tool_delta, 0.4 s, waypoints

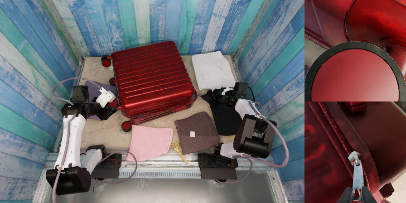R 271 805 485, -75 45 49, 24 87 -44, 8. L -225 751 397, 46 76 46, 71 -1 -70, 55. Camera 947, -2 87 50, 100 2 0

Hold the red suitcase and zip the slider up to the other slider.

R537472539484504485492 L500503499498499503472
